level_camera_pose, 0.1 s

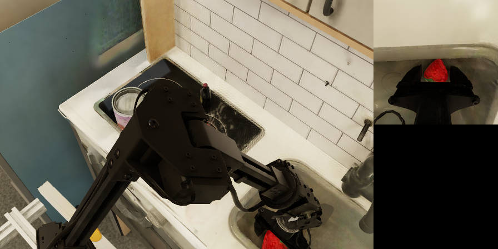R 149 636 213, -1 100 0, -69 0 72, 50. Camera 595, 0 82 58, 100 0 0
R537659303499600500431500572050

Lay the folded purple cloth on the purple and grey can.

R537660303499600500430500572051
